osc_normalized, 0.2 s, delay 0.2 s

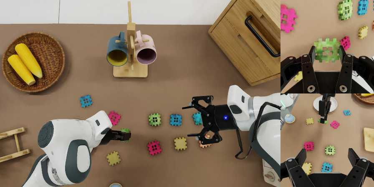R 488 -153 249, -8 71 -70, 99 14 3, 87. L 441 68 96, -6 -54 -84, -13 -83 54, 52. Camera 487 4 911, 15 -1 -99, -2 -100 1

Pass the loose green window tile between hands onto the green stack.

[-0.005, 0.164, -0.002, 0.166, 0.029, -0.016, -1.00, 0.037, 0.007, 0.125, -0.220, 0.026, 0.042, 0.04]
